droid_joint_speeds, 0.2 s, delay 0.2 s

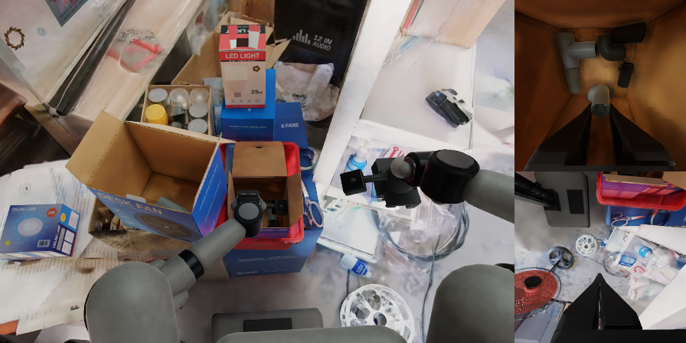R joints -49 87 -61 -143 -5 45 -63, 319 -238 375, 1 0 -100, 100 0 1, 0. L joints -8 22 -51 -96 -65 47 -72, 397 58 105, 8 3 -100, -100 4 -8, 26. Camera 44 49 1023, 48 -3 -87, -5 -100 0

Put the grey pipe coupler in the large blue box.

[0.00, 0.00, 0.00, 0.00, 0.00, 0.00, 0.00, 1.00, -0.39, 0.09, -0.39, -0.31, -0.30, 0.47, -0.50, 0.82]
